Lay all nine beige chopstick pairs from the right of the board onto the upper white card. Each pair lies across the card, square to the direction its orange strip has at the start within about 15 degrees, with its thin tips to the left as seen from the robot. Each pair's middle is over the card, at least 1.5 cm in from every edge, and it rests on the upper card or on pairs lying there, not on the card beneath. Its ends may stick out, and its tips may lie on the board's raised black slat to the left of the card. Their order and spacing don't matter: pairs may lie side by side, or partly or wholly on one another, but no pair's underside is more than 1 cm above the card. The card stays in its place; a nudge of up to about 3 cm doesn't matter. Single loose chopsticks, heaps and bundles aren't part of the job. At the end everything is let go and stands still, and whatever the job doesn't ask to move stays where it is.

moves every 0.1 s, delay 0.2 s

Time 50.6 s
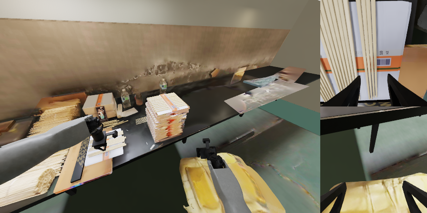C535 R585683365507560579599487500089e578655214 L408650348501600498535498407043e366574252 E500536

L500475502
L500488501
L500496500
hold
hold
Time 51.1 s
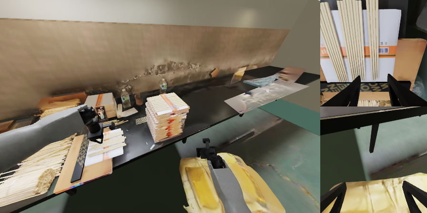C535 R585683365507560579599487500089e578655214 L408635349501600500536500407043e364569251 E500536

hold
hold
hold
hold
hold
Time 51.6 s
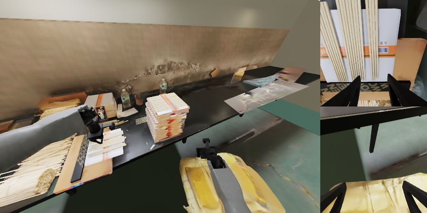C535 R585683365507560579599487500089e578655214 L408636349500600499535499406043e364569251 E500536

hold
hold
hold
hold
hold
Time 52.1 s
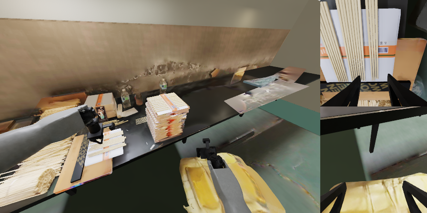C535 R585683365507560579599487500089e578655214 L408636349500600499535499406043e364569251 E500536

hold
hold
hold
hold
hold
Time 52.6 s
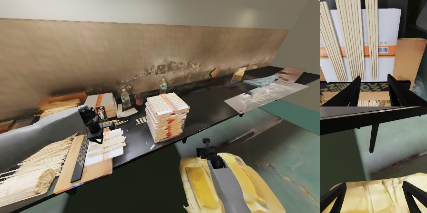C535 R585683365507560579599487500089e578655214 L408636349500600499535499406043e364569251 E500536

done
